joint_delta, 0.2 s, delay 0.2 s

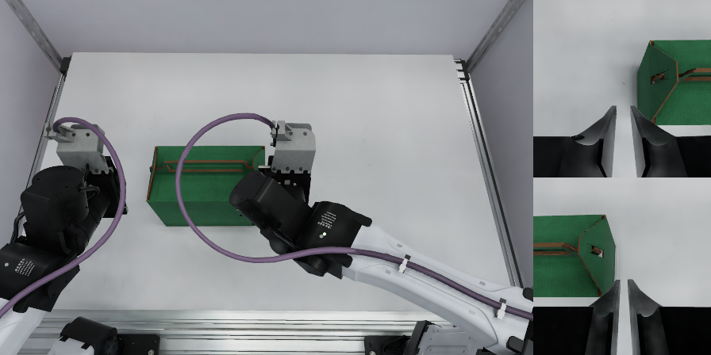R joints 59 88 76 -37 46 42, 282 -33 230, 85 3 -53, 1 -100 -4, 9. L joints -16 48 47 -30 -15 -9, 279 266 222, 86 1 -51, 1 -100 1, 10. Camera 1 -7 860, 42 0 -91, 1 -100 0

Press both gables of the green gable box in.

R498430474434514499551 L617471551412609567550
